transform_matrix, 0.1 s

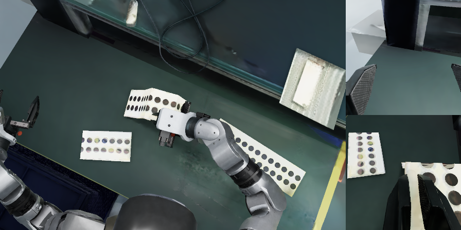R 274 80 122, 12 84 -52, 98 -3 18, 9. L 238 392 182, 96 5 -26, 6 -100 1, 82. Camera 101 -6 959, 22 5 -97, 24 -97 0
right matrix: -0.133 0.983 0.124 0.274 0.536 -0.034 0.843 0.080 0.834 0.179 -0.523 0.122; gripper: 0.009
left matrix: 0.257 0.057 0.965 0.238 0.027 -0.998 0.052 0.392 0.966 0.012 -0.258 0.182; gripper: 0.082

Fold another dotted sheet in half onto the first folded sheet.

right matrix: -0.164 0.986 0.041 0.238 0.521 0.051 0.852 0.073 0.837 0.161 -0.522 0.153; gripper: 0.000
left matrix: 0.255 0.056 0.965 0.238 0.026 -0.998 0.051 0.392 0.967 0.012 -0.256 0.182
